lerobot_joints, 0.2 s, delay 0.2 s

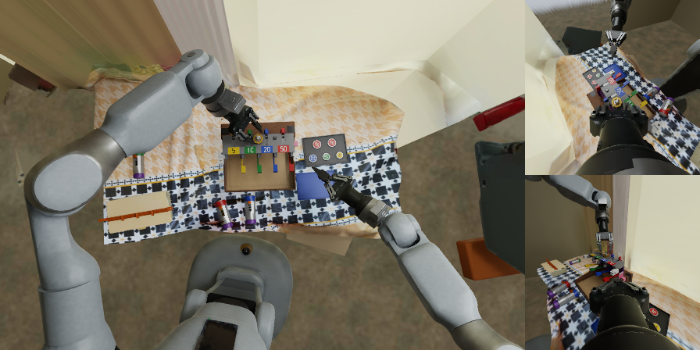R joints 19 21 -94 96 72 20 -25, 506 -176 187, 49 80 -34, 85 -53 0, 0. L joints -35 -73 105 -54 -67 -8 67, 569 14 197, -19 -49 -85, -93 37 -1, 41. Camera 364 -40 1082, 10 2 -99, 18 -98 0
{"right_j1.pos": 19.1, "right_j2.pos": 21.1, "right_j3.pos": -94.0, "right_j4.pos": 96.1, "right_j5.pos": 71.7, "right_j6.pos": 19.5, "right_j7.pos": -24.5, "right_grip.pos": 0, "left_j1.pos": -34.7, "left_j2.pos": -73.2, "left_j3.pos": 105.0, "left_j4.pos": -53.8, "left_j5.pos": -66.8, "left_j6.pos": -7.7, "left_j7.pos": 67.4, "left_grip.pos": 40}

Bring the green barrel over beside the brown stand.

{"right_j1.pos": 19.1, "right_j2.pos": 21.1, "right_j3.pos": -94.0, "right_j4.pos": 96.1, "right_j5.pos": 71.7, "right_j6.pos": 19.5, "right_j7.pos": -24.5, "right_grip.pos": 0, "left_j1.pos": -36.5, "left_j2.pos": -71.9, "left_j3.pos": 104.9, "left_j4.pos": -53.5, "left_j5.pos": -67.1, "left_j6.pos": -7.8, "left_j7.pos": 70.2, "left_grip.pos": 40}
